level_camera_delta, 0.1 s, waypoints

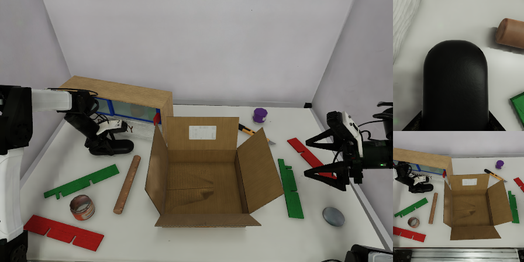R 266 404 365, -85 42 31, -35 -1 -94, 95. L -301 652 625, 48 87 6, 12 0 -99, 60. Camera 678, 1 67 74, 100 -2 0

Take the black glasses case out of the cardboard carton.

R499500499499501499500 L495507501501497498488
